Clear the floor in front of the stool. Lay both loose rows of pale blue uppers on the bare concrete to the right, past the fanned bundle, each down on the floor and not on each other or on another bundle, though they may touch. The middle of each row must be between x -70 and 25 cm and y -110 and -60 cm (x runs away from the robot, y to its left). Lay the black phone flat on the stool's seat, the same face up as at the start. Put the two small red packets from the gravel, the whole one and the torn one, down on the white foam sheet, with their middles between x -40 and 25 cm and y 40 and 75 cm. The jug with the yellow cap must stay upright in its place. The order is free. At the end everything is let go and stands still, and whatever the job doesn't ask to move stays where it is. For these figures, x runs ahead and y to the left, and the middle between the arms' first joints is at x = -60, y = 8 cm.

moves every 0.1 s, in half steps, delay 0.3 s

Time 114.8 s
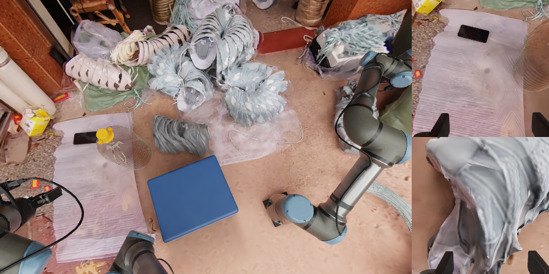C569 R721763422481598503414485452080 L361684267485588545593497536088

hold
R501486498
R502472496503500499500
R500438489506502496500
R498412484507504494500
R469408480502516494508
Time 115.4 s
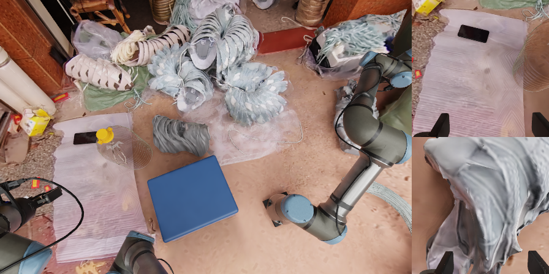C569 R721763422481598503414485452080 L361684267485588545593497536088

R442418484500524496508
R399432487494540498508
R378434490493546497500
R359440488490554498500
R358440487491554496500
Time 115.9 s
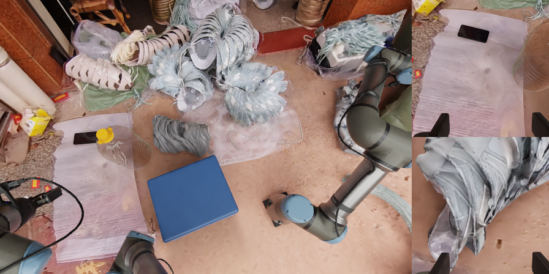C569 R714746419485599506408489462088 L361684267485588545593497536088

R355446488490554498500
R354452486490552498500
R350462484492548499500
R347468481492546499500
R347476481492544499500
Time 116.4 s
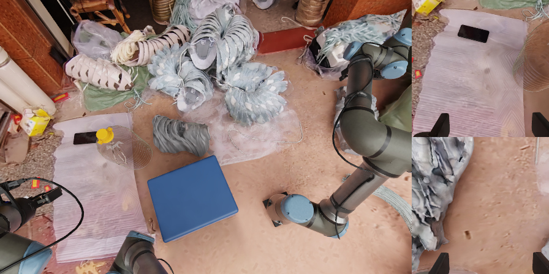C569 R683732416489599504401489503088 L361684267485588545593497536088

R347480481492542499500
R347488476494542499500
R344492477494540499500
R347496476494540499500
R346498478494538498500
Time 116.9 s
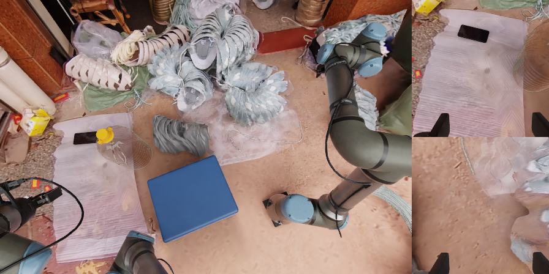C569 R648726412491600501408492538088 L361684267485588545593497536088

R346502474494540499500
R345502475496540500500
R347502476494542499500
R345502475494540499500
R345504475494540499500
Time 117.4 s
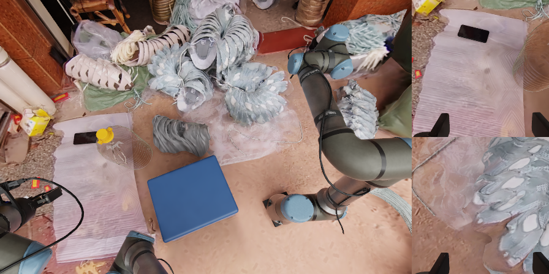C569 R613726407492600499424495565088 L361684267485588545593497536088

R346504474494540499500
R347504476494542499500
R345504475494542499500
R345504475494542499500
R344504477494542499500
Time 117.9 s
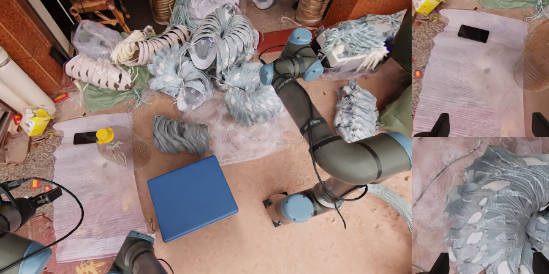C569 R578726402492600496449499586088 L361684267485588545593497536088

R346504478494542499500
R345504475494540499500
R345506475494540499500
R345506475494540499500
R346506478494540499500
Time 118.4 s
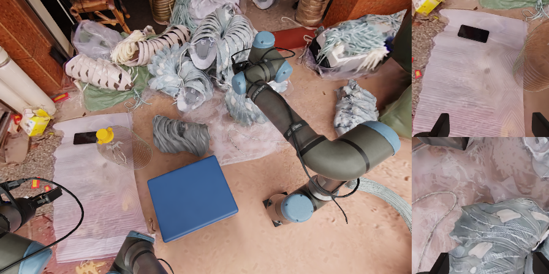C569 R542727397491599495480503598088 L361684267485588545593497536088

R344504477494538499500
R345508475494538499500
R345512475496538500500
R346520478496538500500
R346524480496536500500
